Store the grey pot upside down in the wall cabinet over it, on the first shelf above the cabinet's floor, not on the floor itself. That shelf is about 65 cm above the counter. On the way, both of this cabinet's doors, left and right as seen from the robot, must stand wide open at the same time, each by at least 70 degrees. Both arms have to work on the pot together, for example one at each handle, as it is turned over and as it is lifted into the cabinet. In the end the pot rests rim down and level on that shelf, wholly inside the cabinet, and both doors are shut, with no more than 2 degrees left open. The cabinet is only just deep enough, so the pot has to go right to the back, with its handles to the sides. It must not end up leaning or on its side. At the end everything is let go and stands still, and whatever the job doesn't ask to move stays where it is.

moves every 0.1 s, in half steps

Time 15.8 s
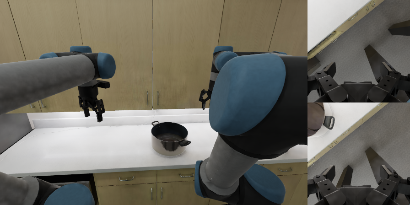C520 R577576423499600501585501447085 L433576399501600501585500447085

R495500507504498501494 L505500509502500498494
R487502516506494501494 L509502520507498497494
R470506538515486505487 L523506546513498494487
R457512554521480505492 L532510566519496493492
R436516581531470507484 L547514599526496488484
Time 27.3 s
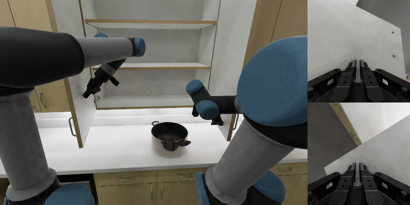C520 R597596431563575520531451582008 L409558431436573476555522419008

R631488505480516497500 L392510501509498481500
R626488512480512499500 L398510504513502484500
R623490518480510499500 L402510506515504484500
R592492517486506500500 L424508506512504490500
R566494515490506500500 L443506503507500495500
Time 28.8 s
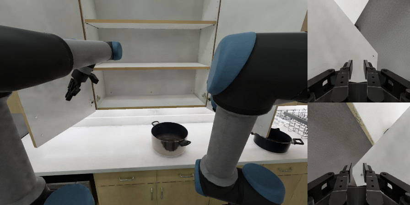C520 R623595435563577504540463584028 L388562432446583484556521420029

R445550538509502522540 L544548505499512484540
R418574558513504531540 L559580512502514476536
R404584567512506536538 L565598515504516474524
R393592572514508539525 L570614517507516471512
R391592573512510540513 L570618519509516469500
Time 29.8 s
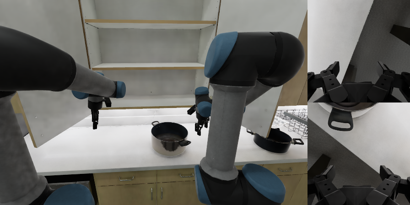C520 R579632464514598512569481570084 L415609439483598504542511410072

R384588564502518539500 L563620512514520474500
R398576556500518535500 L555602509513516480500
R411564546499516528500 L546586505513516484500
R440542531499510520500 L532556503508510489500
R458530522500506514500 L522540502506508491500
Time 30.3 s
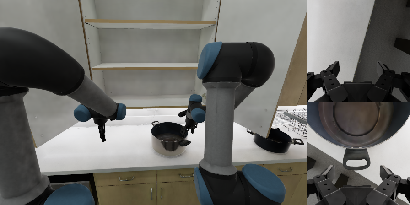C520 R560646474493599512579498561084 L424627441497599514534515407072

R482512509499502506500 L512518500
R491506505 L506510499
L502504500
L502504500
hold
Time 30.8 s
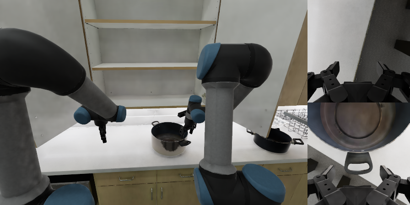C520 R558647475491599512580500560084 L426630441499599515533515407072

hold
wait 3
R498512502
R497522504
R495554507
R496578510500498500500
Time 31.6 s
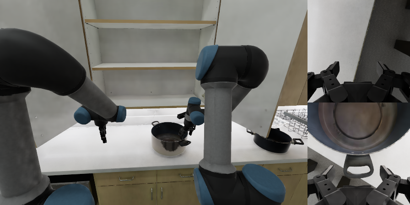C520 R558651476491599512580500560084 L426630441499599515533515407072

R494588509
R495578507
R493556505
R495544503
R498522502500500500487
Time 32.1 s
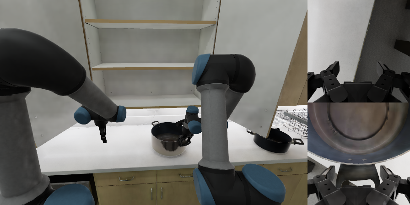C520 R556667478491599512579500561084 L426630441499599515533515407072

R500510500500500500487
R500500500500500500460
R500500500500500500460
R500500500500500500460
R500500500500500500460
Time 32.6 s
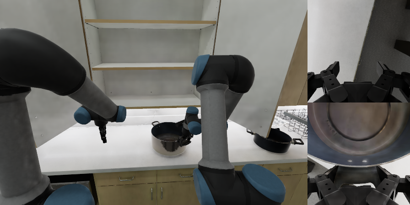C520 R556668478491599512579500561069 L426630441499599515533515407072

R500500500500500500460
R500500500500500500460
R500498498500498500490
R499496496500496500490
R498496489500488500490
R498494488502480500490
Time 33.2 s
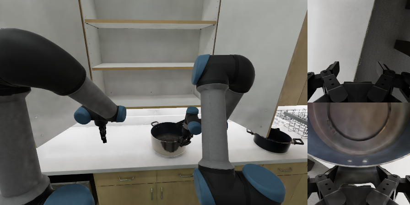C520 R556668477490599511576500564069 L426630441499599515533515407072

R495494481502470500490
R493494481500466500490
R487496478500458500490
R483496477500452502490
R475496478502446502490
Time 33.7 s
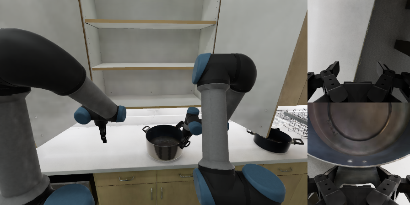C520 R554668472487599508554500584069 L426630441499599515533515407072

R469496481500444500490
R460496483500444500490
R456496487500444500490
R451494490502446502490
R447494491502446500490
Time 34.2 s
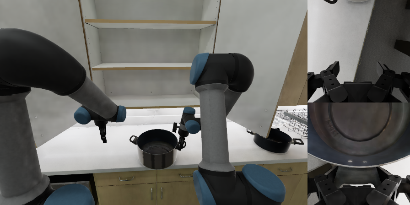C520 R545667469485599502514500599069 L426630441499599515533515407072

R447498491500452500490
R447500491500456500490
R457504493500466500490
R462504494500472500490
R474504498500482500490
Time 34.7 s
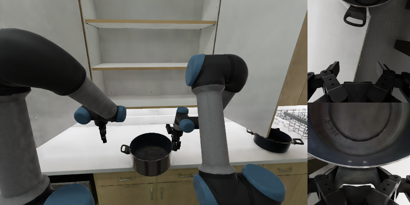C520 R535668467485599498485500599069 L426630441499599515533515407072

R480502499500488500490
R490500498
R494500499
R498500500500500502516
R500500500500500502516
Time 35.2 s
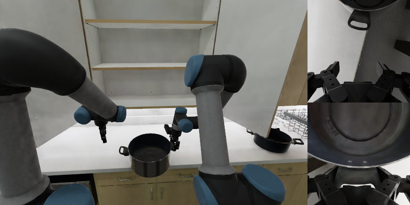C520 R533668467485599497482500598071 L426630441499599515533515407072

R500500500500500500516
R500500500500500500510
hold
hold
hold
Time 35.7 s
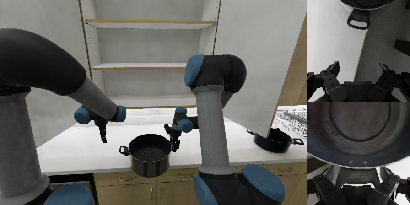C520 R533668467485599497482500598084 L426630441499599515533515407072

hold
R503488496 L500506498494500499500
R507478493 L501512496490500496500
R523438498504496501500 L501530494477500492500
R536410506506494503500 L501546492467500491500
R588388508494514497500 L504566490450498486500
